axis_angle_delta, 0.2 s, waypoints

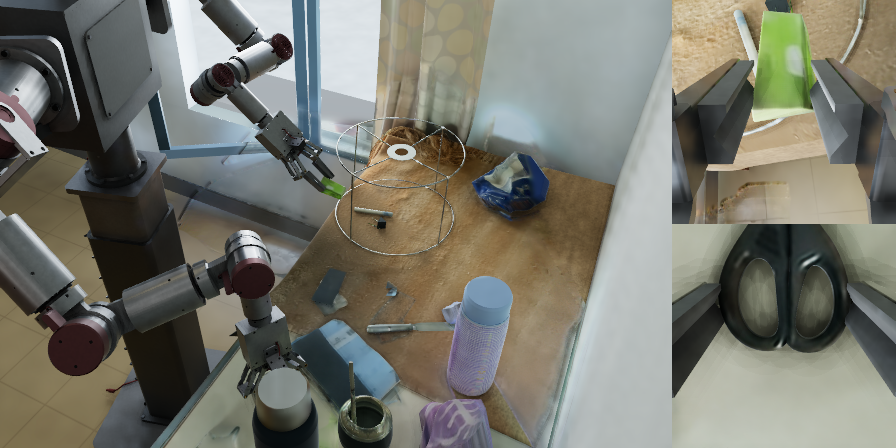R 408 -369 10, 14 -14 -98, -72 -69 -1, 61. L 378 198 117, 69 -3 -72, -34 -89 -29, 29. Camera 650 -1019 1041, -15 75 -65, 98 19 0

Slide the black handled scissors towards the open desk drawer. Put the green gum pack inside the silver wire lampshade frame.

right position: 0.0 0.0 0.0; gripper: 1.9
left position: 1.6 5.4 -0.8; rotation: -0.09 -0.29 0.95 16.8; gripper: 0.0
